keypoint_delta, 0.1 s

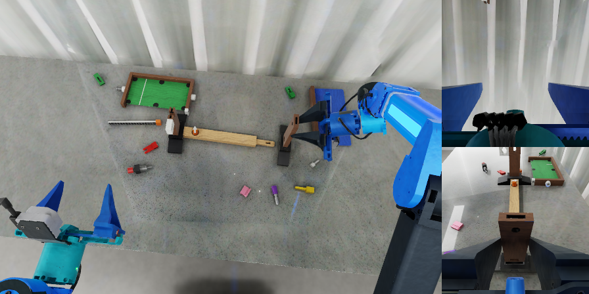R 187 639 314, -86 50 12, 13 -2 99, 36. L -234 474 117, 8 9 99, -100 5 8, 84. Camera 750, 0 92 38, 100 0 0

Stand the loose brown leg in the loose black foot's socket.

R501505499501499511498499489 L500500500
